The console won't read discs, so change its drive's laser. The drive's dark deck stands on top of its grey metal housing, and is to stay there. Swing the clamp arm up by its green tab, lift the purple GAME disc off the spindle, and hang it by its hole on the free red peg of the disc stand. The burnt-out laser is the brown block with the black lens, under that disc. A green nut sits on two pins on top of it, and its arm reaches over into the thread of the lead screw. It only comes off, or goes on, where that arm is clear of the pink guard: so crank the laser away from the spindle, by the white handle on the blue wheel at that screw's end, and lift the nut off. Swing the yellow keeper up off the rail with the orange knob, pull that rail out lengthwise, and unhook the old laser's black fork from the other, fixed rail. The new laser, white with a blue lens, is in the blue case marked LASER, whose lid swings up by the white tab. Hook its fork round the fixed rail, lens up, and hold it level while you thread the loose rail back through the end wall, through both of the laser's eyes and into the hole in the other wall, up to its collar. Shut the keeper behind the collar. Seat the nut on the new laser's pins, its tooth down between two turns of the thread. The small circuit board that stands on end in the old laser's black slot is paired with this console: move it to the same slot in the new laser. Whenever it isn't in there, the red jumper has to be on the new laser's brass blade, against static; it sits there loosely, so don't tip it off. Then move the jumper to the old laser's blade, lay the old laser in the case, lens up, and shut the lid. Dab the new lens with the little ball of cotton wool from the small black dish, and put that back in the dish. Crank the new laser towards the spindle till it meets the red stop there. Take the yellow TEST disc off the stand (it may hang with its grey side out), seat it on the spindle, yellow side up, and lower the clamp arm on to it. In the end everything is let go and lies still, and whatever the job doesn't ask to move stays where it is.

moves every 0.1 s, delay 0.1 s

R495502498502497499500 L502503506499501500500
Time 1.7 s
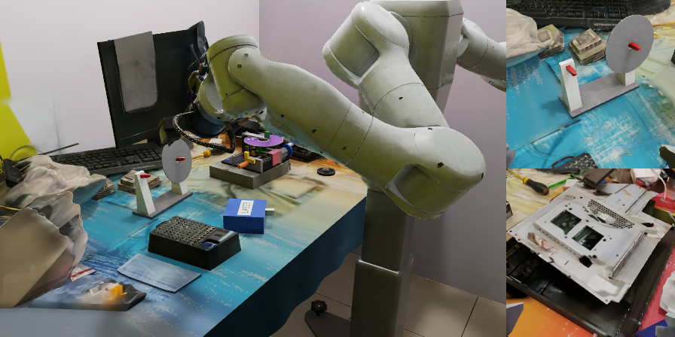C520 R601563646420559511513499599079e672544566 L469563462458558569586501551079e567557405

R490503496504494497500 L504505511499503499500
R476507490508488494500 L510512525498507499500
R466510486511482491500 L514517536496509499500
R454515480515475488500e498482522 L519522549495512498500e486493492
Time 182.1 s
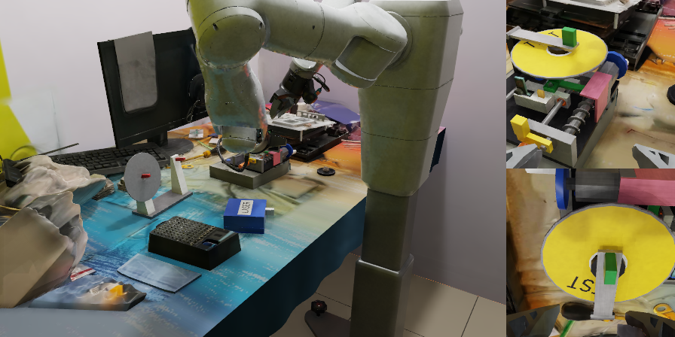C520 R514582581459586530441500420039e586471595 L506592539519547586598500478049e491504427

hold
hold
hold
hold
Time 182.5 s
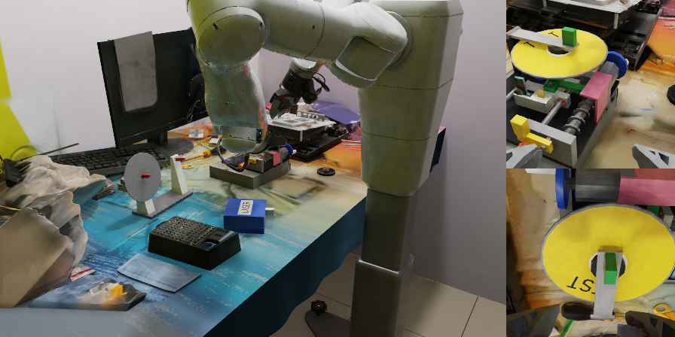C520 R514582581459586530441500420039e586471595 L506592539519547586598500478049e491504427

hold
hold
hold
hold
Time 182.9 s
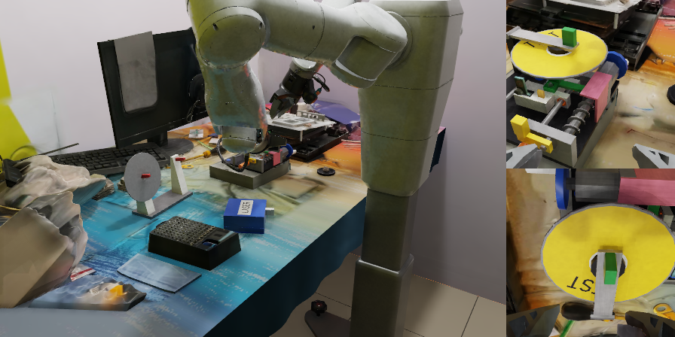C520 R514582581459586530441500420039e586471595 L506592539519547586598500478049e491504427

done
